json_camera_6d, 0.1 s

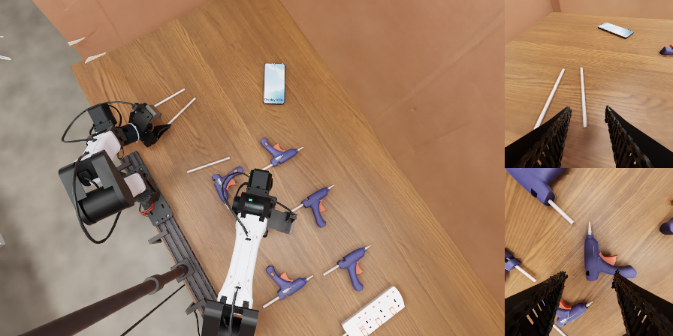R 33 143 904, 16 23 96, -28 94 -18, 62. L -294 -154 984, 62 -41 66, 66 73 -17, 45. Camera 999, 1 -21 -98
{"right": {"position": [0.033, 0.143, 0.904], "rotation": [0.947, 0.237, -0.218, -0.278, 0.943, -0.183], "gripper": 0.062}, "left": {"position": [-0.294, -0.154, 0.984], "rotation": [0.414, -0.547, -0.727, 0.664, 0.728, -0.170], "gripper": 0.045}}

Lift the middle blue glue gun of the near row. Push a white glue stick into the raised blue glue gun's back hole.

{"right": {"position": [0.035, 0.148, 0.915], "rotation": [0.940, 0.229, -0.253, -0.285, 0.934, -0.215], "gripper": 0.062}, "left": {"position": [-0.294, -0.154, 0.984], "rotation": [0.413, -0.549, -0.727, 0.664, 0.727, -0.171], "gripper": 0.044}}
